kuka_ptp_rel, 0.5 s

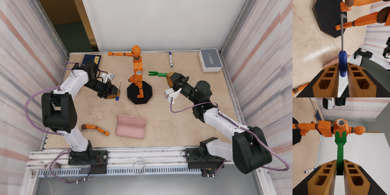R joints 20 65 28 40 -25 -90, 321 -115 279, 71 71 3, -4 -1 100, 14. L joints -6 99 75 -67 47 1, 294 154 155, -8 -73 -68, -7 -68 73, 15. Camera -171 4 939, 50 -1 -87, -2 -100 0

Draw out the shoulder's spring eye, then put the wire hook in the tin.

R: GRIP(0.0)
L: PTP_REL {A1 -5.10, A2 -10.00, A3 -10.69, A4 20.67, A5 12.14, A6 -22.00}
L: GRIP(0.0)
